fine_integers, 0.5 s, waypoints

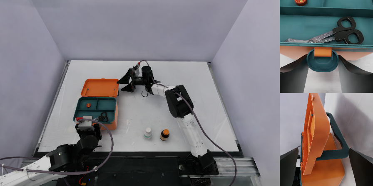R 474 108 81, 16 97 -16, 11 -18 -98, 85. L 185 232 106, 94 0 -33, 1 -100 2, 49. Camera -96 9 839, 56 -2 -83, -2 -100 2
47449,10825,8148,-17409,145,-2218,8549,18545,23194,10617,25546,249,18048,4892

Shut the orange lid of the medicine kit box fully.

48064,12930,9035,-17277,253,-2561,8601,18450,23380,10526,25744,-64,18078,520
